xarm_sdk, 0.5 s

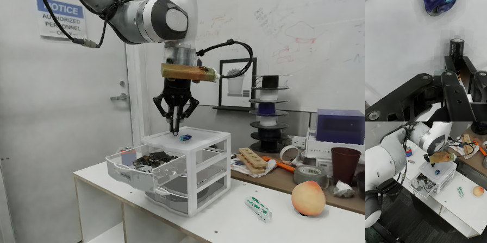R 700 27 197, -7 9 -99, -80 59 11, 13. Camera 230 -414 339, 74 64 -19, 65 -76 -4
arm.set_servo_cartesian([700.3, 27.2, 197.3, 173.7, 1.5, -126.5])
arm.set_gripper_position(130)

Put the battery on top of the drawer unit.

arm.set_servo_cartesian([699.8, 22.7, 192.8, 173.7, -0.2, -126.6])
arm.set_gripper_position(325)
